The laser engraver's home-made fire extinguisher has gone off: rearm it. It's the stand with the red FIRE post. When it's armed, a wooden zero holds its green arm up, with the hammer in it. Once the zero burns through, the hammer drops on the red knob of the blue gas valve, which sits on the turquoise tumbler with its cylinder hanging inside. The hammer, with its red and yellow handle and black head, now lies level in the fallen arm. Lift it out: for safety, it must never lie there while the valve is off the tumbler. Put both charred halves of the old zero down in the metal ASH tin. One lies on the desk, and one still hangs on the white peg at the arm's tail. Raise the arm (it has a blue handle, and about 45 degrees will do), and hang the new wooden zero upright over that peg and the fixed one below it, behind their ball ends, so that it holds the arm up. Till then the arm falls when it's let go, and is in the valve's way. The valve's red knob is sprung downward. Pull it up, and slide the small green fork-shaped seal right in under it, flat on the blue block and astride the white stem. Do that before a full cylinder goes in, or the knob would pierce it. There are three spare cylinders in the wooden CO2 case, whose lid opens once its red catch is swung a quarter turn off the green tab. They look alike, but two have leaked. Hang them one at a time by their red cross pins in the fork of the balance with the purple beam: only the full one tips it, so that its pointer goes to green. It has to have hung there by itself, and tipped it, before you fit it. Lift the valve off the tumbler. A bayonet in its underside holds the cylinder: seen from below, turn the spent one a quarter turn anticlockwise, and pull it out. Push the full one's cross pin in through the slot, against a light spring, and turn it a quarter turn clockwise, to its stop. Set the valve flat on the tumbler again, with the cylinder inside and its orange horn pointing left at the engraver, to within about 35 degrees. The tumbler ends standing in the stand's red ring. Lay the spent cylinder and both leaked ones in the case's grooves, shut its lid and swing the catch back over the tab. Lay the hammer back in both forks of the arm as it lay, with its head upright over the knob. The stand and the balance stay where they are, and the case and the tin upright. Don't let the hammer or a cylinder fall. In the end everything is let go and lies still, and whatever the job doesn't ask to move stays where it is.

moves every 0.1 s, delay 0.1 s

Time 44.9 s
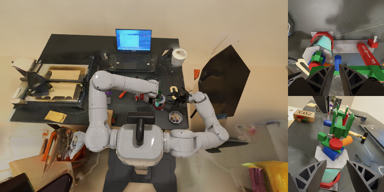C560 R551782404415547525514474595037e609731311 L520768399509594533404499528018e444671365

R510508514509481477500
R510508514509481478500e493489530
R510509514509481478500e494487528
R512511513509481477500
R511511513509480479500
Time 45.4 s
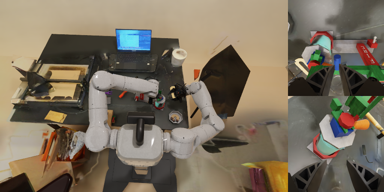C560 R558787410436576510466461586037e605727325 L520768399509594533404499527018e444671365

R511511514509479479500
R512511515509478480500
R512511515509477481500e492488519
R513513515509477482500e494487516
R515513514509476482500
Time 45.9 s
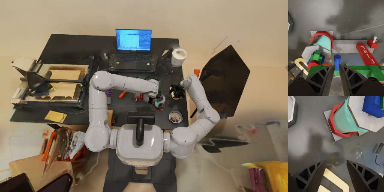C560 R565794418466594506423468555037e599724335 L520768399509594533404499527018e444671365

R513513513508478486500
R510511513507480489500
R509509511505484491500
R507508509504486493500
R513508509504484490500
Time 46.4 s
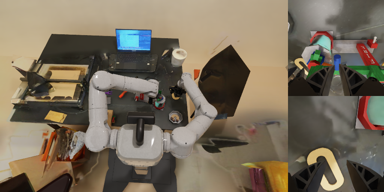C560 R570800425483598511404481519037e596720340 L520768399509594533404499527018e444671365

R517510508505483489500
R514510509505484490500
R509510508504485492500
R506506507503489494500e495488508
R504504505502493496500e496486508
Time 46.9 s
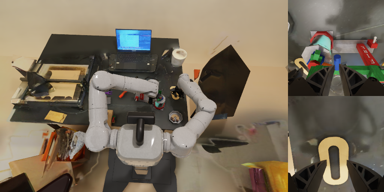C560 R576804430495598518401497490037e595713344 L520768399509594533404500527018e444671365

R505501502501496497500
hold
hold
hold
R499500500500500500540 L500500500500500500515
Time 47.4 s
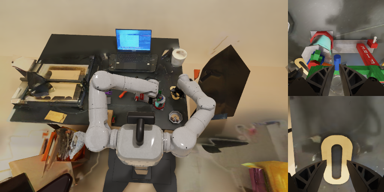C560 R577805431497598519401500485037e594710346 L520768399509594533404500527018e444671365

R499500500500500500540 L500500500500500500515
R499500500500500500538 L500500500500500500508
R499500500500500500520
R499500500500500500508
hold
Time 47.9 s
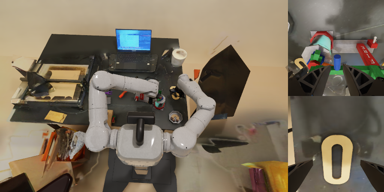C560 R577805431497598519401500485088e594710346 L520768399509594533404500527032e444671365

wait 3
R499510500 L500506502
R499520500 L501512504
R501524498 L501518505
R501522498e489502508 L503520504
R501517499e490499508 L502517503
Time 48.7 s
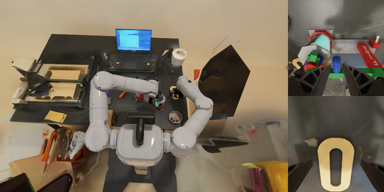C560 R577812431496598519401499485088e592713347 L520773402509594533403500526032e445674366

R503513499 L502512501
R502507501 L501506500
R501504499 L501503499e499505501
Le498504501
hold
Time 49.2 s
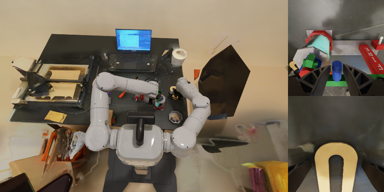C560 R577816431497598519401500485088e589713349 L520777403509594533404500526032e446677367

hold
hold
R501501499500500500460 L500499500500501500468
R501501500500500500460 L500499500500501500468
R501501499499500500460 L500500500500500500482
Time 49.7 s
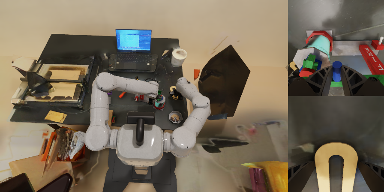C560 R577816431497598519401500485072e589713349 L520777403509594533404499527017e446677367

R500500499499500500460 L501500499500500500487
R500501499500500500460 L501500499500500500487
R500501499500500500460 L501500499500500500486
R500489499 L501495499498500495490
R500478498500501500490 L501490499497500490490
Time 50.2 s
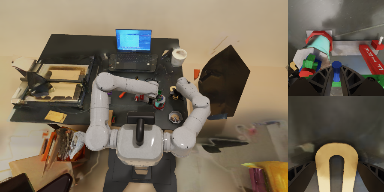C560 R577816431497598519401500485068e590713348 L520777403510594533404501527015e445677367

R498467494502508505490 L500486500496500486490
R495464487504515509490 L499485500495500485490
R495469479506521513490e536480465 L498486500495500486490
R492473473507525516490e535483459 L498488500496500488490
R494477467506526516490 L498489501496500489490
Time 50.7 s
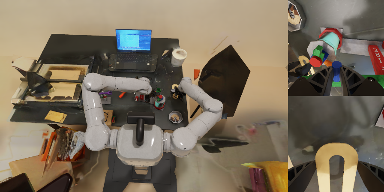C560 R575801424489596527402485510068e603706337 L520771403531591527407524526015e430678365

R492477467506526517490 L497488501496500488490
R491476469506527517490 L496488501496500487490e469513493
R491479469506527517490 L496488501496499487490e469515492
R488481470504527517490 L496489501496499488490
R487483471502527518490 L496490501497500490490
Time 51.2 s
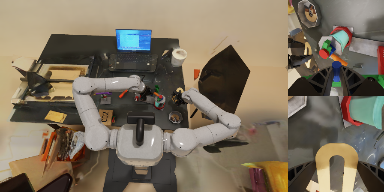C560 R572790409479587545428455553068e616702314 L519765403550584521414546524015e416682361

R484484474500527518490 L495490502496500488490
R483486476498527518490 L494488502496500486490
R480488478497526518490 L493489502496499487490
R479490479496526518490 L493491502496499489490
R477492481494525518490 L492490502496500488490
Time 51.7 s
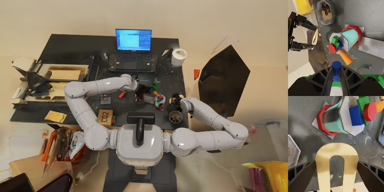C560 R564783396477581554481442579068e620701302 L516760404567572517426564521015e405687356

R476493483493524519490 L490489503495500485490
R476495485492524519490 L492491502496500488490e484516489
R476496486491524519490 L494494502497499492490e489513493
R473497488491522519490 L497497501498500496490
R472499489491521519490
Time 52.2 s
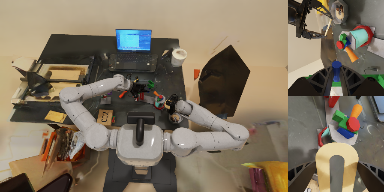C560 R553781388474581552539460583068e620701300 L512756405580559513440578517015e398692351

R473500490491521520490
R472500490491521520490
R471500491491521520490
R468501492491522520490
R466502494493523520490
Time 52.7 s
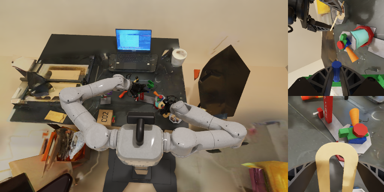C560 R539781382465580550579496562068e619704305 L512756405580558513440579517015e398693351

R463502495495524520490
R458504498498525519490
R454506500501525517490
R449509506506523513490
R447510512511522508490
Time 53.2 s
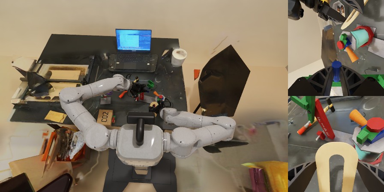C560 R520782383468568566594527518068e611715318 L512756405580558513440579517015e398693351

R447512519515519501490
R449513523518517495490e420554553
R452512527520514491490e415548537
R454511528521513488490
R463510524518512489490
